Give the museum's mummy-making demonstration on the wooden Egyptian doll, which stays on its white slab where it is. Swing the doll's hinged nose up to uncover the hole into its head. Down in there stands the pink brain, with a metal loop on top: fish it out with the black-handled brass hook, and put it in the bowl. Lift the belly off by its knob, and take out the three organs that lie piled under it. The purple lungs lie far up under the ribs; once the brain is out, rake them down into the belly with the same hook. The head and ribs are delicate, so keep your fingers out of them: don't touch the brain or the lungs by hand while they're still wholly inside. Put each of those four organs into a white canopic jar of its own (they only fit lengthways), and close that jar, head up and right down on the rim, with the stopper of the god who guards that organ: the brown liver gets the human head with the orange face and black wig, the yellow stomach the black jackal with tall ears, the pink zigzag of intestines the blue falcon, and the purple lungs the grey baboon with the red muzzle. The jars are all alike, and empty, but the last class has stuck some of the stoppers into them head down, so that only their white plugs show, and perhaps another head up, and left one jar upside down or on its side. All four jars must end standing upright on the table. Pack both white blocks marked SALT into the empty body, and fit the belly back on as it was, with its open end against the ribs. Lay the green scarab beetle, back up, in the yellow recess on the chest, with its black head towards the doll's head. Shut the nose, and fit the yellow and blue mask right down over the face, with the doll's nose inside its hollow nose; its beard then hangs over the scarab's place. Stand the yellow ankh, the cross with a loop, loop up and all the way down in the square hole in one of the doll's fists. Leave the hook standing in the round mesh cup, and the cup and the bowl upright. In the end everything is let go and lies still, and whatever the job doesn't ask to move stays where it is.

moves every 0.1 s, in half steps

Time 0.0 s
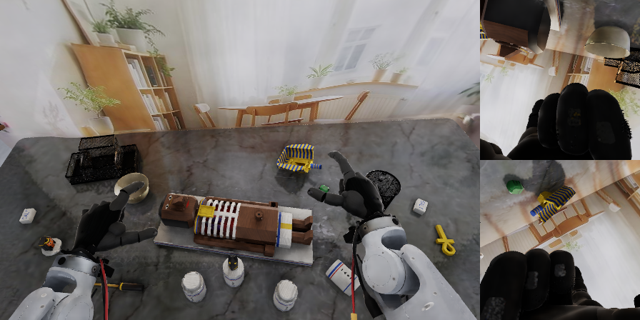C549 R550642355421532552448508415095e581613223 L440644335575552540464481591092e410611205

Re526488507
Re551474516
Re561466523
R494502498e558464528
R494502498e556462531
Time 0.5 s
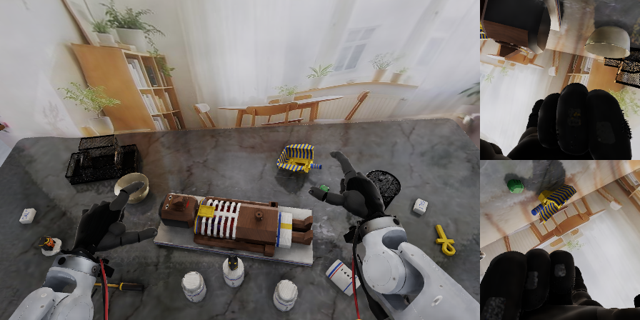C549 R550641355421531552447508415095e592607227 L440644335575552540464481591092e410611205

R496502500e551458535
R503502499e556452543
R508504498e558444547
R511508498e555440552
R514508497e552436557
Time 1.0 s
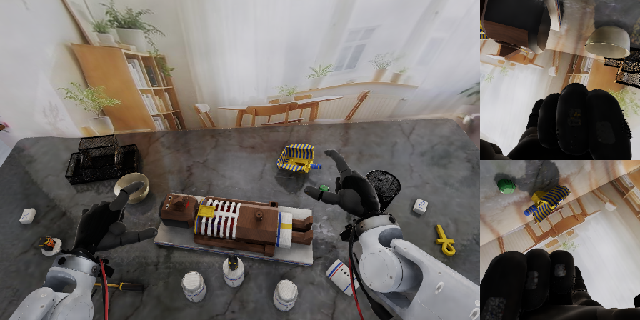C549 R547640355419531551449508414095e601598235 L440644335575552540464481591092e410611205

R519508496e548432559
R522510495e542432560
R524508496498504496500
R523508498
R527508498498508499500e519466526
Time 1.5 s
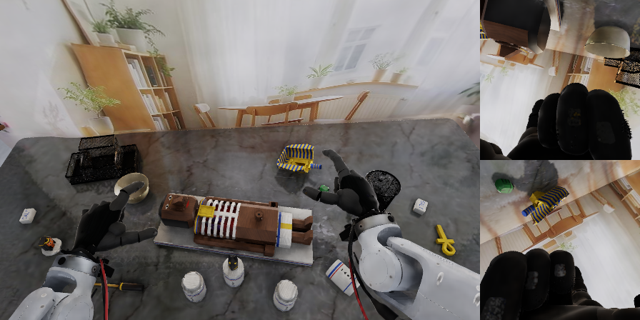C549 R546640355419531550450509414095e605592242 L440644335575552540464481591092e410611205

R527510496497508501500e518468524
R528510497497506498500
R533510497497508498500
R531510496498508499500
R519512493
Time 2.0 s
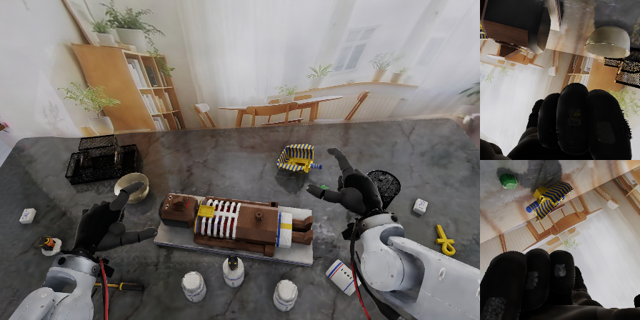C549 R549640356420531552448509415095e606589244 L440644335575552540464481591092e410611205

R508516491
R506510494
R502504497
hold
hold
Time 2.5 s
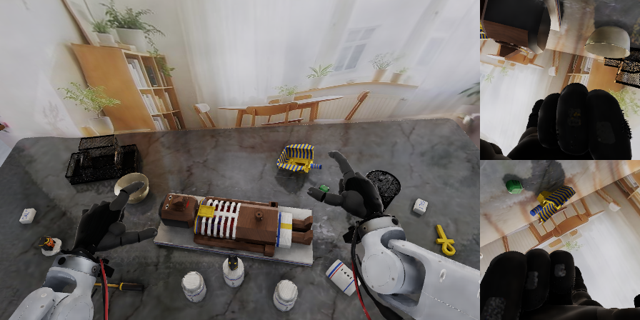C549 R550641355421532552448508415095e607588244 L440644335575552540464481591092e410611205

hold
hold
R475486494491496506495
R448472488483492515495
R441462488486490517500
R443460489486490517500
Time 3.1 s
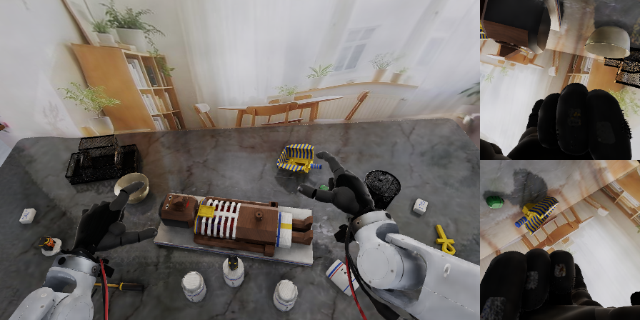C549 R541637352415529545452494413091e608587245 L440644335575552540464481591092e410611205

R441462488484490518500
R442460491486490517500
R443462489485490516500
R439462487485490516500
R439460487488490516500
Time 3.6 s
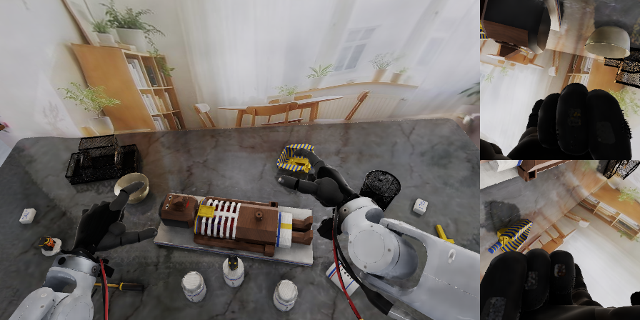C549 R526629349408522533462474411090e608585246 L440644335575552540464481591092e410611205

R440464478484490514494
R440466471484488511494
R437466469485486509500
R461478482491492506500
R464482475492490502500
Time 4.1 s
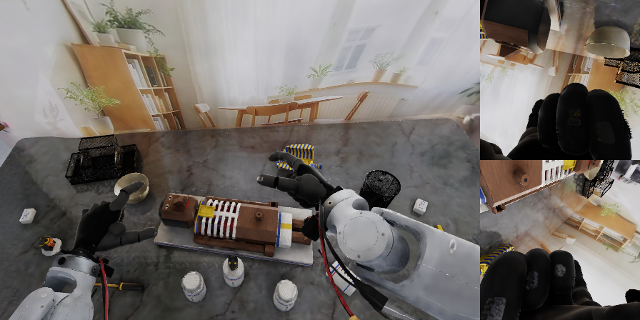C549 R513624342404519522472459413084e608585248 L440644335575552540464481591092e410611205

R458486459485488498500
R447480449484484499500
R466486468492490502500
R468490468492490497500
R459494453487486494500
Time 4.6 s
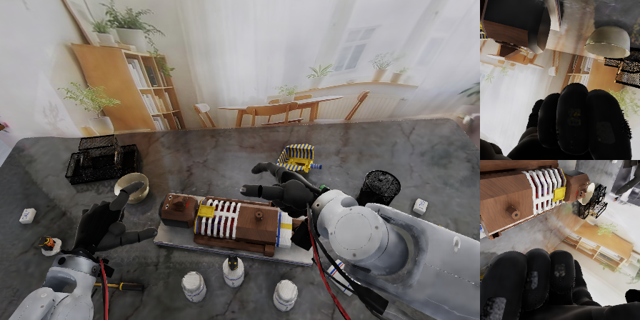C549 R504622332403523510479450416084e608584250 L440644335575552540464481591092e410611205

R450486442486482496500
R467490462492488497500
R469490463490488496495
R460494451485486493495
R451486443485484493500
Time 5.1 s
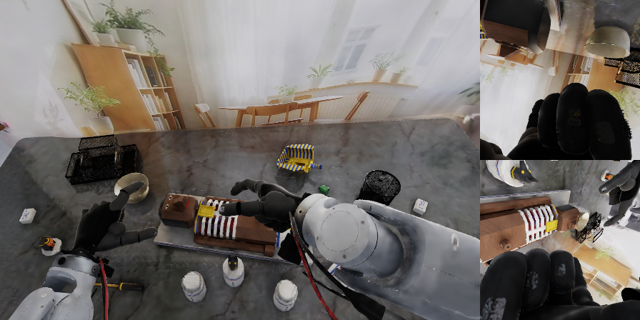C549 R495620320404529495486441421080e606584254 L440644335575552540464481591092e410611205

R467488462492488497500
R476490459491486492500
R480498442485484483500
R478490453489486488500
R496494457492486483500e498470532
